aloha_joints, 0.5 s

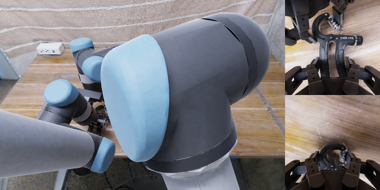R joints -148 -49 79 -108 -87 12, 488 228 38, -20 -7 -98, 34 -94 0, 56. L joints -202 -83 147 -171 -88 -6, 414 233 34, 29 -8 -95, -28 -96 0, 52. Camera 14 40 632, 69 1 -73, 0 -100 -1
[-3.530, -1.453, 2.571, -2.989, -1.541, -0.100, 0.61, -2.585, -0.856, 1.371, -1.880, -1.524, 0.205, 0.65]

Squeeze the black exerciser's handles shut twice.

[-3.511, -1.454, 2.566, -2.979, -1.560, -0.042, 0.07, -2.585, -0.856, 1.372, -1.878, -1.525, 0.207, 0.19]
